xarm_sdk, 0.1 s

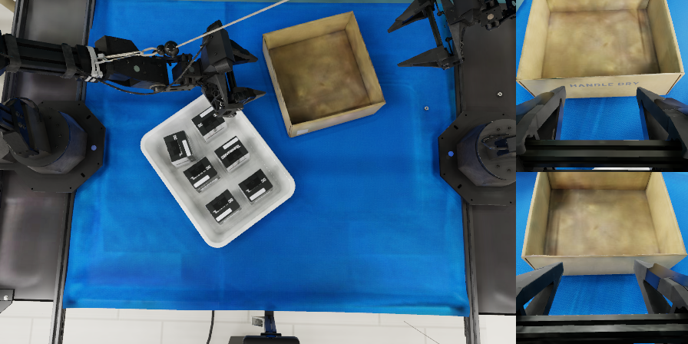R 205 -252 124, -20 83 -52, 96 26 6, 69. L 133 36 117, 23 -83 -51, -97 -26 0, 69. Camera -199 18 877, 18 1 -98, 3 -100 -1
right.set_servo_cartesian([204.6, -252.4, 124.0, 173.9, -58.4, 110.4])
right.set_gripper_position(834)
left.set_servo_cartesian([133.3, 36.3, 117.0, -179.7, -59.1, -75.1])
left.set_gripper_position(830)

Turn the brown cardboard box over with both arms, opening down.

right.set_servo_cartesian([211.9, -255.1, 119.8, 178.7, -58.7, 106.7])
right.set_gripper_position(845)
left.set_servo_cartesian([135.4, 35.3, 119.1, -179.8, -59.4, -74.7])
left.set_gripper_position(836)
